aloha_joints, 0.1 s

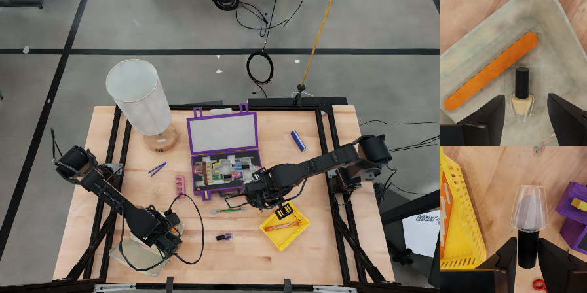R joints 14 100 69 -59 -1 -16, -67 -164 90, 0 -1 -100, 87 49 0, 15. L joints -38 103 65 -52 0 -72, -196 222 59, 0 0 -100, -83 -56 0, 33. Camera -299 4 1055, 41 1 -91, 1 -100 -1
[-0.655, 1.801, 1.131, -0.907, 0.001, -1.254, 0.41, 0.241, 1.744, 1.197, -1.021, -0.010, -0.280, 0.19]

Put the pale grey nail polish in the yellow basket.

[-0.655, 1.801, 1.131, -0.907, 0.001, -1.254, 0.41, 0.321, 1.689, 1.131, -1.010, -0.011, -0.254, 0.00]
